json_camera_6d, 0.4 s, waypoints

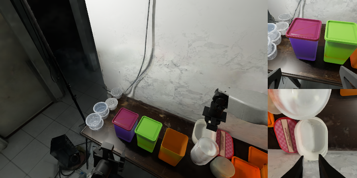R 420 193 728, 12 77 63, -84 -26 47, 23. L -89 274 604, 26 -29 92, 96 21 -20, 89. Base. Camera 902, 0 -71 -70
{"right": {"position": [0.420, 0.193, 0.728], "rotation": [-0.524, 0.587, -0.617, -0.844, -0.258, 0.470], "gripper": 0.023}, "left": {"position": [-0.089, 0.274, 0.604], "rotation": [0.135, -0.933, -0.335, 0.957, 0.210, -0.199], "gripper": 0.089}, "base": [0.000, 0.000, 0.000]}

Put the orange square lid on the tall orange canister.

{"right": {"position": [0.575, 0.215, 0.735], "rotation": [-0.551, 0.588, -0.592, -0.825, -0.276, 0.493], "gripper": 0.024}, "left": {"position": [-0.089, 0.274, 0.604], "rotation": [0.135, -0.933, -0.334, 0.957, 0.210, -0.198], "gripper": 0.090}, "base": [0.000, 0.000, 0.000]}
